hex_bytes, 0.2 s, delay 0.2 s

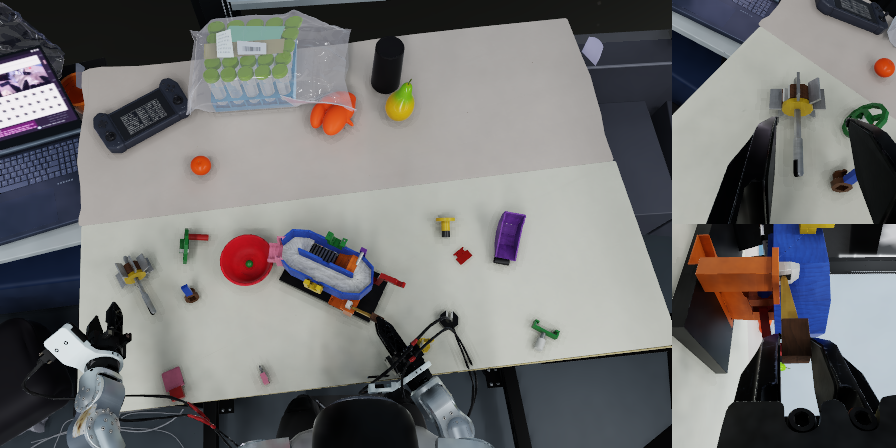R 75 939 164, -55 0 83, 0 -100 1, 16. L -401 866 166, -30 47 83, 78 -38 49, 37. Camera 1021, -1 93 36, 100 1 0

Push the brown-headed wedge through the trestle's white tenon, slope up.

8008047FF800800800FFF8008008008008008008FD
